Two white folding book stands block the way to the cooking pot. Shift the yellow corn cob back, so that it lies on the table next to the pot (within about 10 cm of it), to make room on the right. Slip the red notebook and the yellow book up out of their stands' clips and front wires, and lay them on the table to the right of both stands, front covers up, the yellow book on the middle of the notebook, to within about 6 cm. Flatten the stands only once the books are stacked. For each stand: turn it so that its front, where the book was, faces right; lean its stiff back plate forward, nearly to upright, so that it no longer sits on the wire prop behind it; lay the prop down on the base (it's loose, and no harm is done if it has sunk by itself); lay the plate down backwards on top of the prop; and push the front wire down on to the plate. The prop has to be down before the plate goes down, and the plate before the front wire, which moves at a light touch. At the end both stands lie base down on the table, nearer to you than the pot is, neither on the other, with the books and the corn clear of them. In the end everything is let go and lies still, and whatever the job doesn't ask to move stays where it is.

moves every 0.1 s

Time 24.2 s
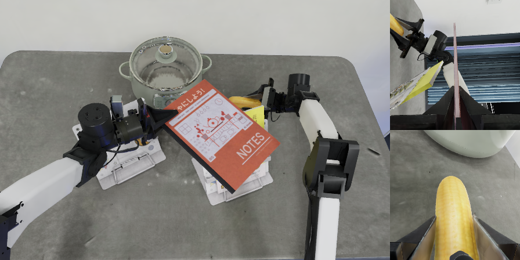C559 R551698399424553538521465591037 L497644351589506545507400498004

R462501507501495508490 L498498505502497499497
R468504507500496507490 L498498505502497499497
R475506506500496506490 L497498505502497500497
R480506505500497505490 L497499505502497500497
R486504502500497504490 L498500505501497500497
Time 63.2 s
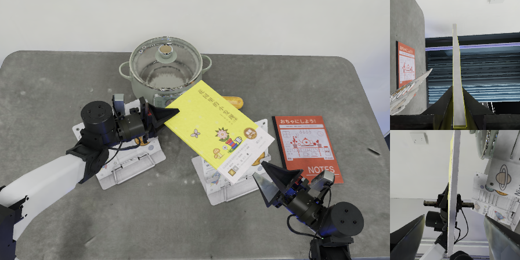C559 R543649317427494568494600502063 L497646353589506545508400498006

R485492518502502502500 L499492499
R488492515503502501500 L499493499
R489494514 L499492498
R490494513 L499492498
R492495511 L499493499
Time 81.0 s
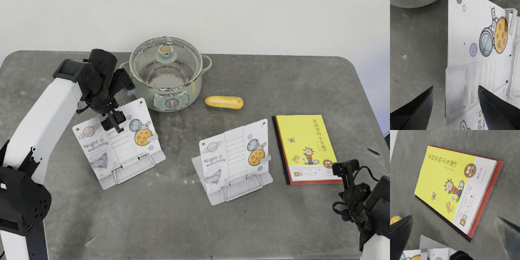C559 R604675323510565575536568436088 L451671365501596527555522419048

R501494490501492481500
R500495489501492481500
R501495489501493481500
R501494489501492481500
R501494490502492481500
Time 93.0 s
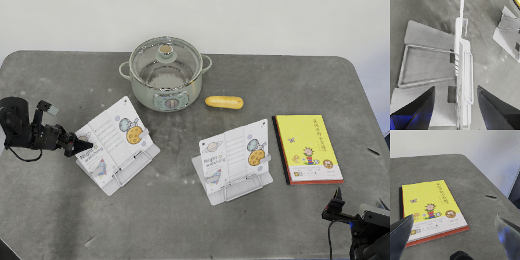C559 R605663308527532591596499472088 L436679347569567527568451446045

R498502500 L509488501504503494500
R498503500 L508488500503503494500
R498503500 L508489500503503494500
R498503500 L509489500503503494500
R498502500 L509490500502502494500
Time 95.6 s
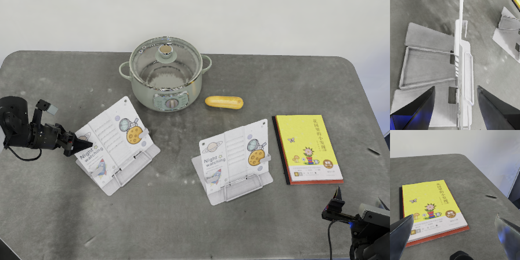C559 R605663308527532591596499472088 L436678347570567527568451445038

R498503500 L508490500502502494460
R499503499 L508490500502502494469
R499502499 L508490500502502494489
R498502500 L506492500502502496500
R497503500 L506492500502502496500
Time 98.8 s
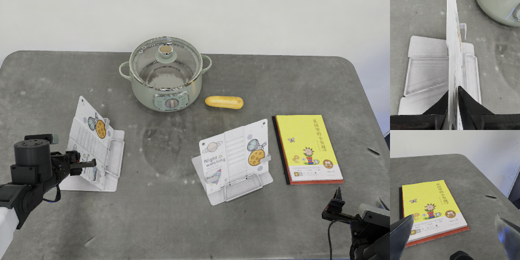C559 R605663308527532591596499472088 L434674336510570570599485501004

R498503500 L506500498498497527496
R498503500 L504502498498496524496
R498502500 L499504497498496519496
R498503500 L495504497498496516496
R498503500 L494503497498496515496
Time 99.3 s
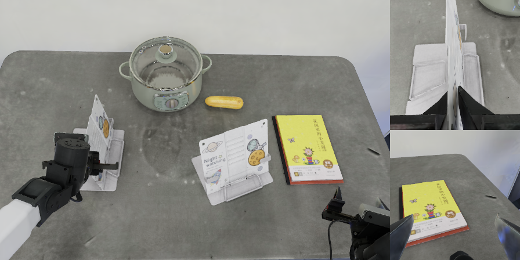C559 R605663308527532591596499472088 L441673336494570571600508500004

R498503500 L494501496498497506496
R498502500 L495499496498497497496
R498503500 L499497496498498491496
R499503499 L505494497499500487496
R499503499 L506495498499501491496
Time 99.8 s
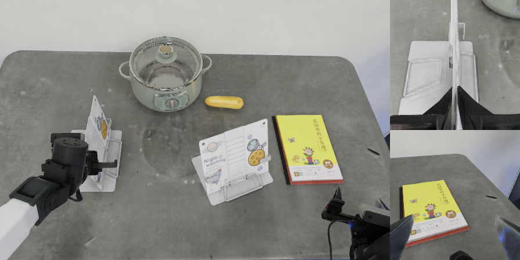C559 R605663308527532591596499472088 L440673336497572569600499505003

R498503500 L505495499500502496497
R497503500 L503495500
R498503500 L503495500
R498503500 L504495500
R498503500 L504495500
R498503500 L503495500
R498503500 L503495500
R499503499 L503495500
R499503499 L502496500
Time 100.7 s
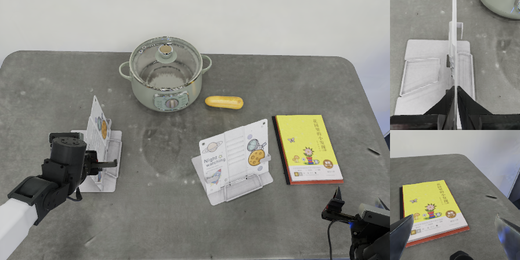C559 R605663308527532591596499472088 L441673335499573568600497505002

R498503500 L502496501
R498503500 L502496501
R498503500 L502496501
R498503500 L502496501
R498503500 L502496501
R498503500 L502496501
R498502500 L501496501
R498502500 L500497501
R498503500 L500497501
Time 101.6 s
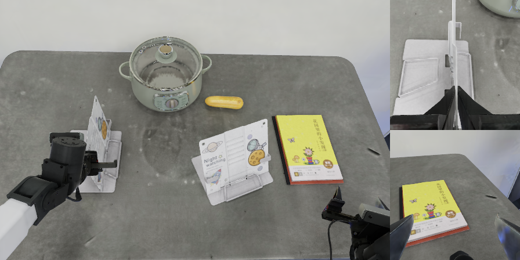C559 R605663308527532591596499472088 L441673335500573568600497503002

R497502500 L501497501
R498502500 L501497502
R498503500 L500497502
R498502500 L500497502
R498502500 L501497502
R498502500 L501497502
R498503500 L500497502501499499526
R498503500 L500497502501499499526
R498502500 L501498501501500499518
R498502499 L501502500
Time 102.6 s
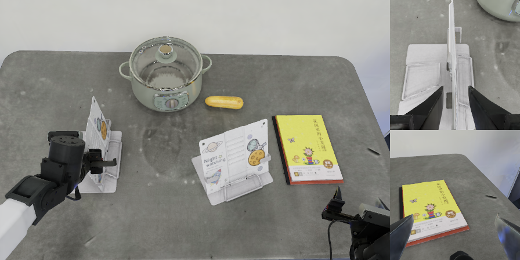C559 R605663308527532591596499472088 L441671336499572569600497504027

R498503499 L501503500
R498503500 L501503499
R498503500499500503500 L502503499
R498503500 L502503491
R499503500 L502503483
R499502499 L501504471
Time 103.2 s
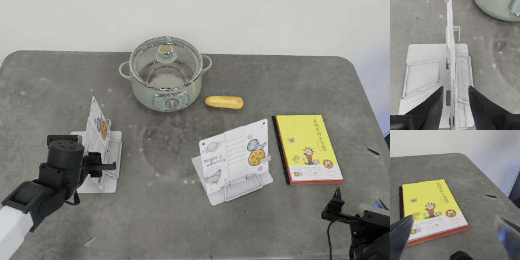C559 R605664308527533591596499472088 L441670332500571571600498503027

R499502499 L501505463
R498501500 L500505465
R498501500 L495508466498501499500
R498501500 L491512464499503499500
R498501500 L494510475499503499500
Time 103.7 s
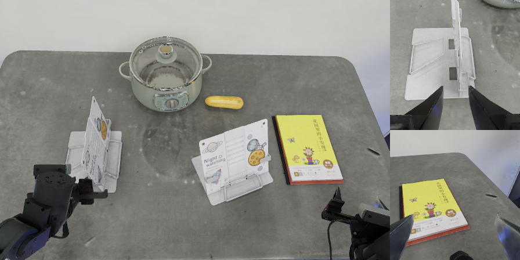C559 R605664308527533591596499472088 L439670317501570572600497501027

R498501500 L488516491501508499500
L479523501503513499500
L487516502503512499500
L494512512505515499500
L490516520507517498500
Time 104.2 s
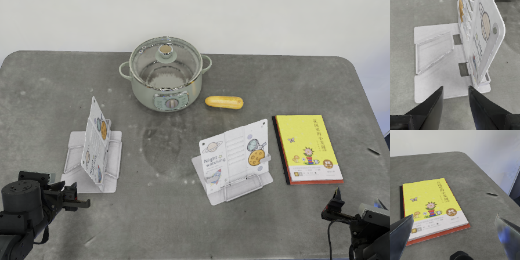C559 R605664308527533590596500471088 L429678318511567573599496488027

L493515517506515498500
L499512521507516498500
L498514528507517498500
L498513525507515498500
L502510527508515498500
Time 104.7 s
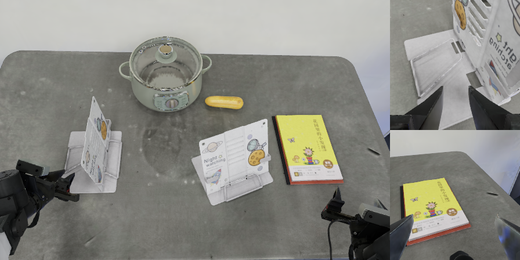C559 R605664308527533590596501471088 L425686329528561574595496468027

L504511532508515498500
L504510530507514498500
L504515526507513498500
L506522524506512498500
L506519517504509498500
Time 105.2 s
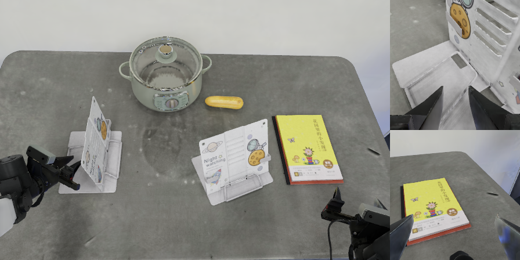C559 R605664308527533590596501471088 L425694342541554573587499451027

L505521509503506498500
L506528503502504497500
L506530499500503497500
L505523498500502498500
L505515497501502498500
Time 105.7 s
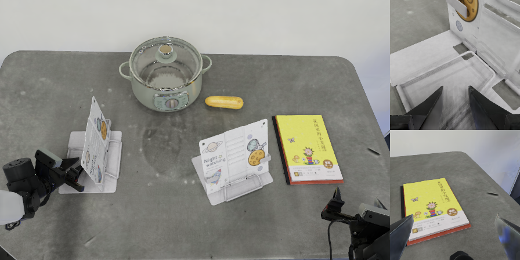C559 R605664308527533590596501471088 L425705345544552573586500449027

L505512496500502497500
L505508495499502497500
L505505495499502497500
L506503495498502497500
L506503494498502497500
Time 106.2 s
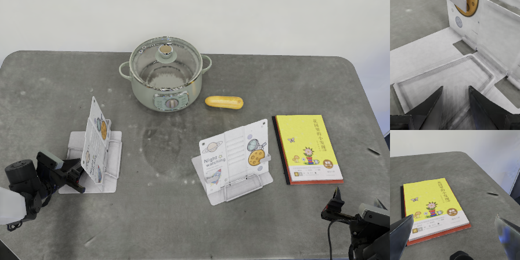C559 R605664308527533590596501471088 L426707346544552573586501448027

L505496494498501497500
L504488494498501497500
L503473494498502497500
L503462493497503497500
L508454492495506499500
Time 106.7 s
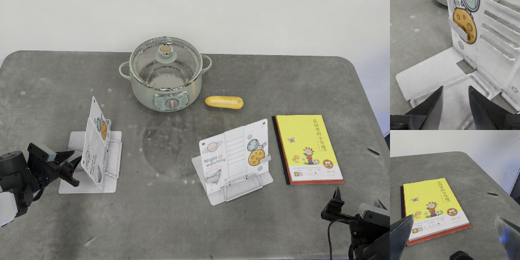C559 R605664308527533590596501471088 L424692346544551574585503447027

L512455489492508500500
L513456489489510501500
L513457491488512502500
L512456493488512502500
L512456493488511502500
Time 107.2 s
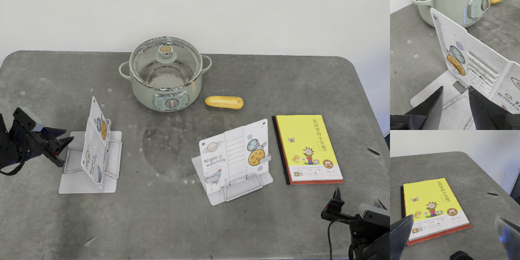C559 R605664308527533590596501471088 L427665347549561562576505436027

L517460493488510502500
L521465493488509501500
L520478492490506500500
L517488492492504499500
L511499494493502498500
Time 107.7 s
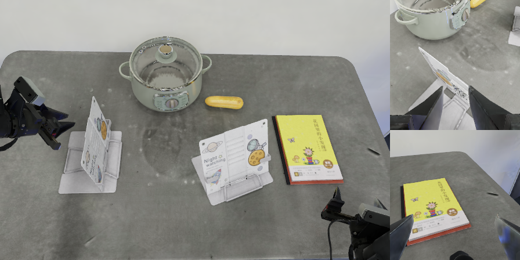C559 R605664308527533590596501471088 L434649346552569551569502428027

L506504497495501497500
L503506498496500497500
L503505498497500498500
L503504498497500498500
L504504498497501497500
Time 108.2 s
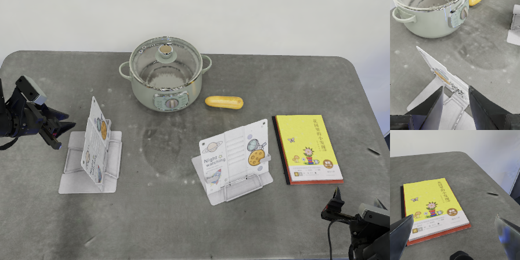C559 R605664308527533590596501471088 L434649346551570550569501428027

L504503498498501497500
L504504498498501497500
L504504498498501497500
L504504498498500497500
L504504498498500497500
L504503499498501497500
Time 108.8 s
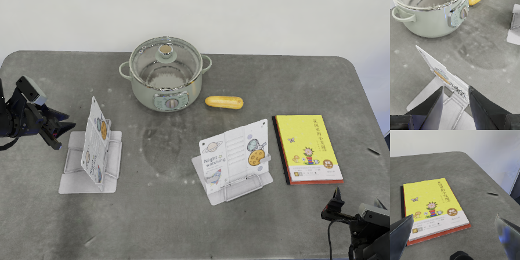C559 R605664308527533590596501471088 L434650346551570550569501428027

L504502499498501497500
L504502498498501497500
L504504498497500497500
L504504498497500497500
L504504498497501497500
L504504498498501497500
L504504498498501497500
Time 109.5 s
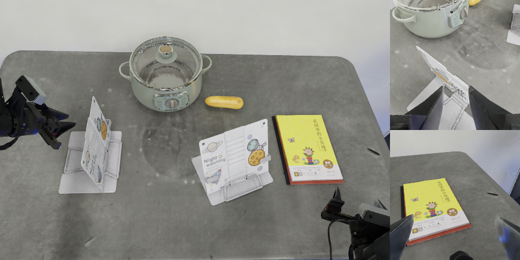C559 R605664308527533590596501471088 L434650346551570550569501428027

L504504498498500497500
L504503498498500497500
L504503499498501497500
L504502499498501497500
L504502498498501497500
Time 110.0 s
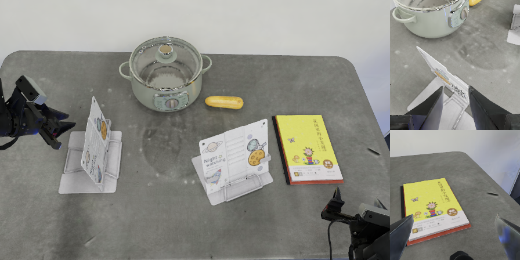C559 R605664308527533590596501471088 L434649346551570550569502428027

L504504498497500497500
L504504498497500497500
L511505498498500497473
L518506498498500497473
L529507499498500497486
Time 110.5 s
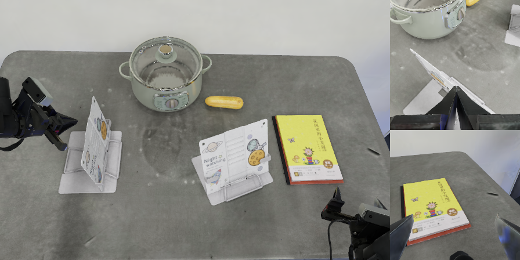C559 R605664308527533590596501471088 L438651346551570550568501427000

L536507500498499497500
L529506500498498497500
L522512500498498497500
L520520500498498497500
L516528500498499498500
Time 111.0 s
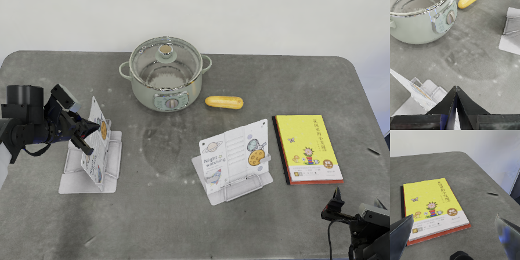C559 R605664308527533590596501471088 L449656346551570550569501428000

L508529500
L503523500
L503516500
L500509500
L496506498498500497500
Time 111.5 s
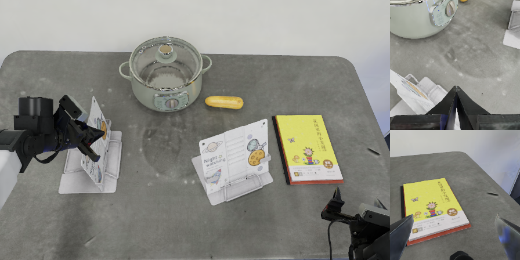C559 R605664308527533590596501471088 L449664346550570551570501429000

L490506497498501497500
L485507496498501497500
L479510494497501498500
L473514494496500499500
L466519493495499500500
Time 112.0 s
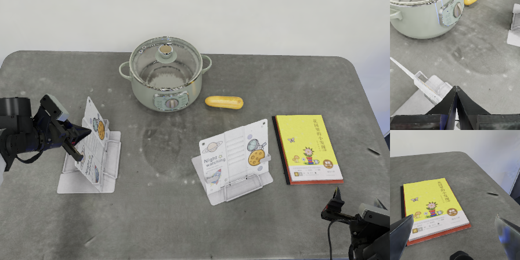C559 R605664308527533590596501471088 L440662346554566552569501428000

L462524493494499501500
L473522493494499501500
L475525492493499501500
L472528492494500500500
L475527492493499499500
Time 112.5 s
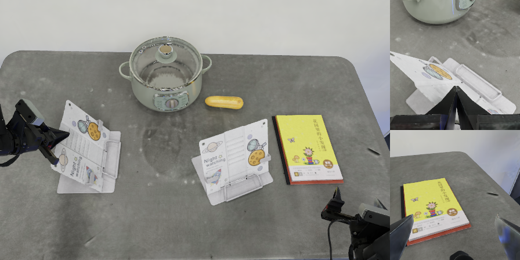C559 R605664308527533590596501471088 L425668346552567553570503429000

L478528491494500499500
L477530491495500498500
L481527492495500498500
L483529492495500497500
L481532493496501497500
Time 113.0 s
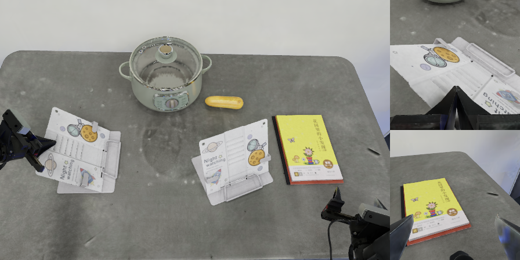C559 R605664308527533590596501471088 L414678345551569552570502429000

L485528493496500497500
L488530493496500497500
L486533495497500497500
L489530495497500497500
L492531495498501497500
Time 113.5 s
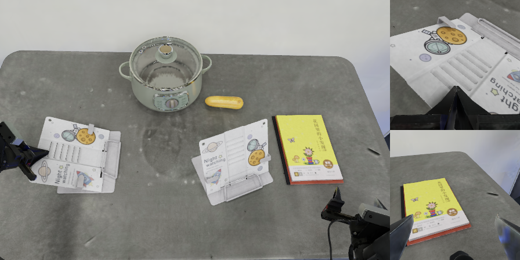C559 R605664308527533590596501471088 L406690344551570550570500429000

L492535496499501497500
L494531495498500497500
L496532495498500498500
L497537496498500497500
L499530495497500497500
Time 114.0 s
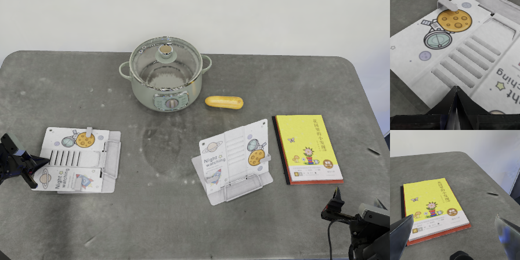C559 R605664308527533590596501471088 L402703344552569550569500428000

L501521495498500498500
L502518496498499498500
L503516495497499497500
L503510495497499497500
L504510494496499497500
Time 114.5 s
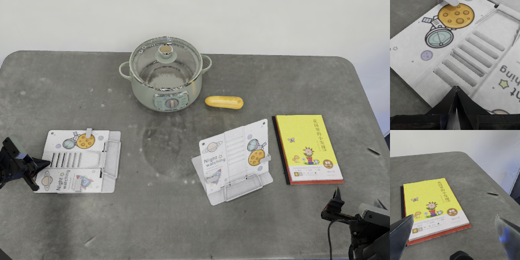C559 R605664308527533590596501471088 L401706344552568551569502428000

L504510494496499497500
L505503494496500497500
L507496494496500498500
L510481495496499497500
L512467497498499496500
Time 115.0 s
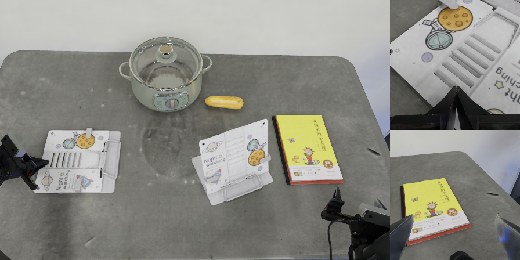C559 R605664308527533590596501471088 L401702344550570551569502428000

L513470497498500496500
L512480496497500495500
L510493495496499495500
L507499495497499495500
L506502496498499496500
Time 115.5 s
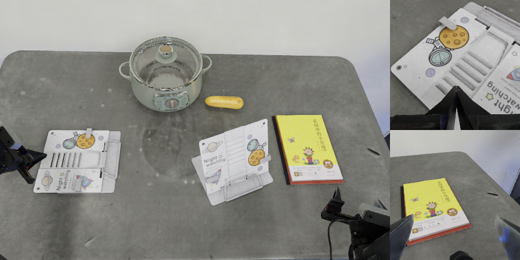C559 R605664308527533590596501471088 L403694344551570551569502428000

L506502496498500496500
L506502497498500496500
L506502497498500496500
L506502497498500496500
L506502497498500496500
L506502497498500496500
L506502497498500496500
L506502497498500496500
L505502497498500496500
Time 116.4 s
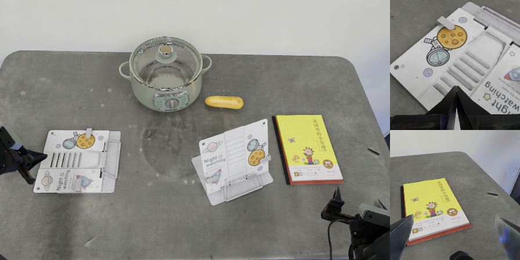C559 R605664308527533590596501471088 L404694343551570550569500428000

L504502498499500497500
L502501499
hold
L502501500
L502501500
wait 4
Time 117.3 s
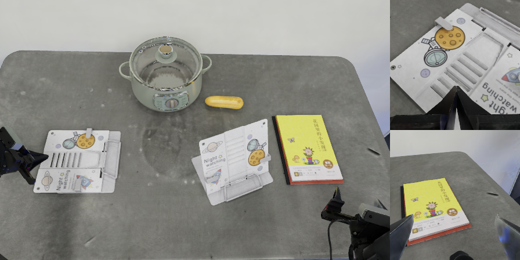C559 R605664308527533590596501471088 L404694343553569549569498428000

hold
hold
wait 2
L507499500
L515499500
L526496502
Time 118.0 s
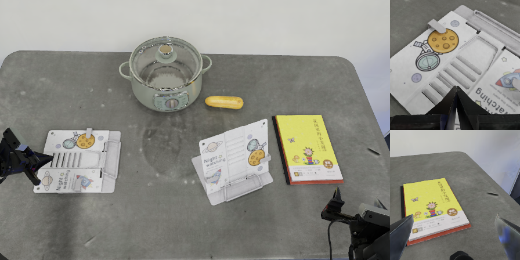C559 R605664308527533590596501471088 L409695343554569548569497428000

L532494504
L527495504
L526496504
L529496504
L531495505
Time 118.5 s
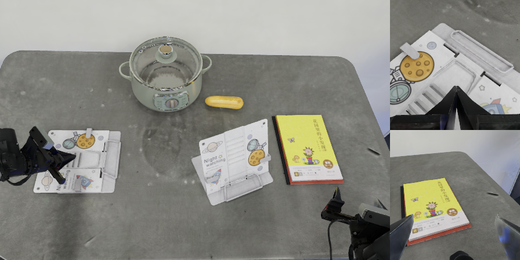C559 R605664308527533590596501471088 L426693343555569548568497427000

L531496505501497501500
L532498505501497501500
L530499506501497502500
L528503506501497502500
L528508506501498502500
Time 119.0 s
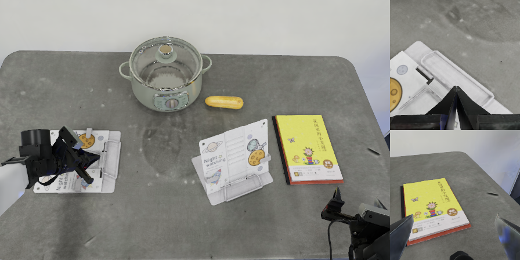C559 R605664308527533590596501471088 L442695344554570547568496427000

L517514505502498501500
L505518505502497501500
L495521505502497502500
L492521505502498502500
L490520503
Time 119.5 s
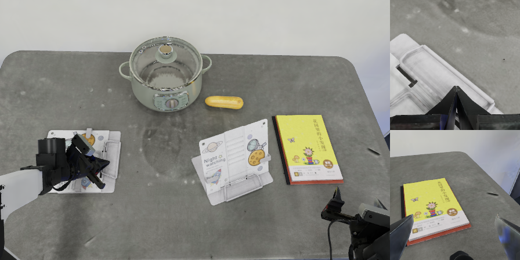C559 R605664308527533590596501471088 L445705344553570548570496428000

L488518502
L490512502
L491507502
L492506502501499503500
L492506501500498504500
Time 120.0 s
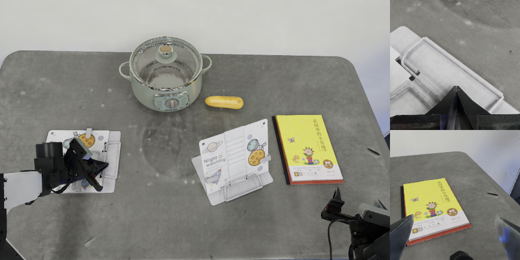C559 R605664308527533590596501471088 L444708344556567548568496427000

L491506501500498504500
L491506501499497504500
L491498500499497504500
L491491500499497505500
L495475500498498504500
